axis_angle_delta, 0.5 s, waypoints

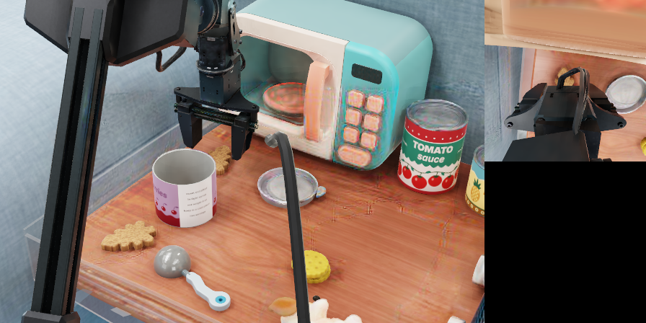R 391 175 31, 1 0 -100, 20 -98 0, 49. Camera -163 -275 495, 66 49 -57, 60 -80 0

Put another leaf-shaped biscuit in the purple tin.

position: -0.1 0.0 -1.6; rotation: -0.39 0.92 0.07 0.3; gripper: 4.4
